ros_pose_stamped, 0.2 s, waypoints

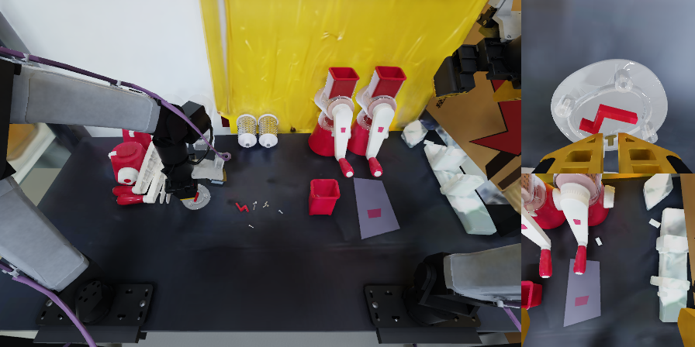R 276 -360 298, 43 -1 -90, -3 -100 0, 93. L 250 178 26, 0 0 -100, -99 -17 0, 5. Camera -88 1 526, 63 -1 -78, 0 -100 1
right_pose: {position: {x: 0.2757, y: -0.3600, z: 0.2984}, orientation: {x: 0.975, y: -0.016, z: 0.221, w: 0.004}}
right_gripper: {position: 0.0930}
left_pose: {position: {x: 0.2502, y: 0.1781, z: 0.0257}, orientation: {x: -0.765, y: 0.644, z: -0.002, w: 0.000}}
left_gripper: {position: 0.0051}

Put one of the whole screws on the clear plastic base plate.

right_pose: {position: {x: 0.2756, y: -0.3599, z: 0.2986}, orientation: {x: 0.975, y: -0.016, z: 0.221, w: 0.004}}
left_pose: {position: {x: 0.2503, y: 0.1781, z: 0.0254}, orientation: {x: -0.766, y: 0.643, z: -0.002, w: 0.000}}
left_gripper: {position: 0.0014}
